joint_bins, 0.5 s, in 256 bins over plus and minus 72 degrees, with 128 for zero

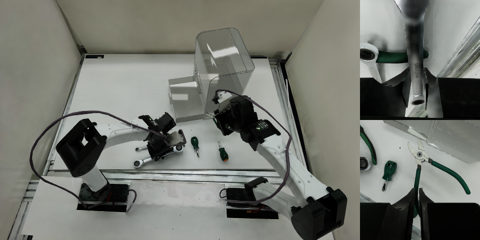R joints 25 62 50 -34 -8 -7, 255 -163 169, 58 41 -71, 58 -81 0, 6. L joints -48 98 55 -42 11 19, 163 97 22, -8 -19 -98, -91 -38 15, 18. Camera -130 -24 913, 47 2 -88, 3 -100 -1

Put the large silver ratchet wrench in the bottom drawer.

128 128 128 128 128 128 0 137 135 155 118 123 95 7
